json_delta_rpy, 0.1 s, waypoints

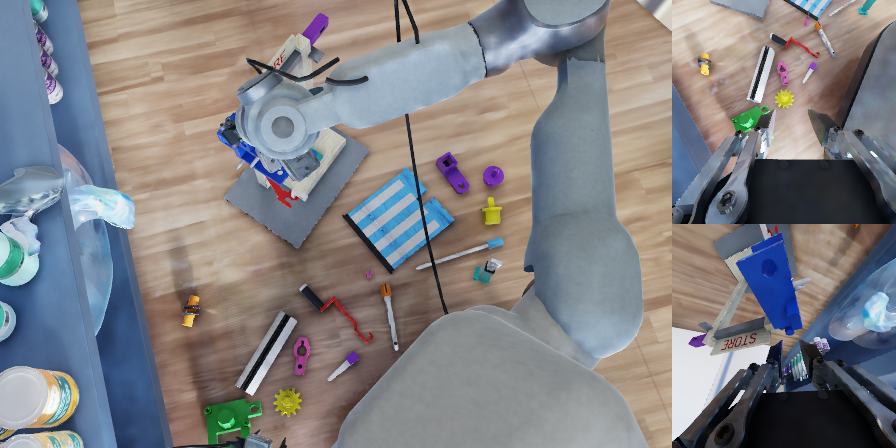R 552 -173 448, 53 -5 -85, 11 99 1, 25. L 167 160 190, 20 -50 -84, -89 -46 6, 47. Camera 116 44 1433, 19 -20 -96, -72 -69 0

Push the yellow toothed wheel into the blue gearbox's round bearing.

{"right": {"position": {"x": -0.2, "y": -0.7, "z": -0.5}, "rotation": {"roll": -0.1, "pitch": -0.4, "yaw": 0.2}}, "left": {"position": {"x": 11.1, "y": -12.6, "z": -36.8}, "rotation": {"roll": 1.9, "pitch": -0.6, "yaw": -4.3}}}
